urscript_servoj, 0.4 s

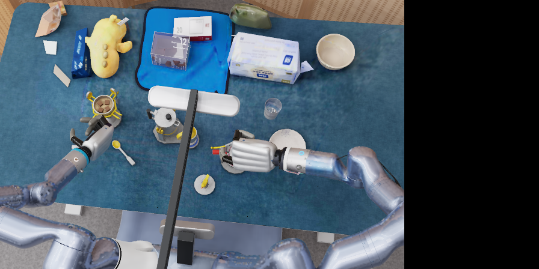R joints 34 -42 38 -107 23 -49 182, 318 -116 273, 36 7 -93, -21 98 0, 101, tips -21 69 139, -27 162 136, -27 82 75, -44 82 67, -61 88 57. L joints -17 -58 -21 -117 59 31 137, 371 344 123, 25 61 -75, 50 -75 -43, 60, tips 38 84 125, 57 140 136, 54 83 87, 90 89 99, 80 91 59. Camera -82 -48 1505, 32 3 -95, 11 -99 0
servoj([0.5986, -0.7400, 0.6560, -1.8708, 0.4065, -0.8534, 3.1770]) # right
rq_move(13) # right
set_thumb([-0.021, 0.069, 0.139]) # right
set_index([-0.027, 0.162, 0.136]) # right
set_middle([-0.027, 0.082, 0.075]) # right
set_ring([-0.044, 0.082, 0.067]) # right
set_little([-0.061, 0.088, 0.057]) # right
servoj([-0.2903, -1.0113, -0.3733, -2.0460, 1.0228, 0.5416, 2.3831]) # left
rq_move(108) # left
set_thumb([0.038, 0.084, 0.125]) # left
set_index([0.057, 0.140, 0.136]) # left
set_middle([0.054, 0.083, 0.087]) # left
set_ring([0.090, 0.089, 0.099]) # left
set_little([0.080, 0.091, 0.059]) # left

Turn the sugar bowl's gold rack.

rq_move(4) # right
set_index([-0.027, 0.162, 0.137]) # right
servoj([-0.2405, -0.9994, -0.4468, -1.9604, 1.1755, 0.4435, 2.2347]) # left
rq_move(88) # left
set_thumb([0.038, 0.084, 0.124]) # left
set_index([0.057, 0.139, 0.136]) # left
